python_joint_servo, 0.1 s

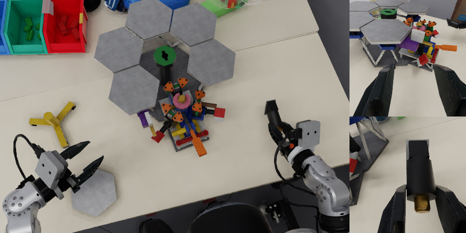R joints 11 -33 -30 -33 60 51 1, 272 -232 84, 89 19 -40, 7 -95 -29, 28. L joints -47 107 -65 0 -96 -18 -62, 274 204 201, 51 -82 -25, -84 -54 6, 42. Camera 83 70 929, 30 -7 -95, -22 -98 0
right.servo_j([0.194, -0.570, -0.517, -0.570, 1.050, 0.888, 0.022])
right.gripper.move(0.028)
left.servo_j([-0.828, 1.873, -1.142, 0.008, -1.673, -0.306, -1.078])
left.gripper.move(0.042)

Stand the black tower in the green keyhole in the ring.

right.servo_j([0.205, -0.576, -0.529, -0.609, 1.144, 0.925, 0.081])
right.gripper.move(0.000)
left.servo_j([-0.855, 1.819, -1.123, -0.008, -1.718, -0.220, -1.115])
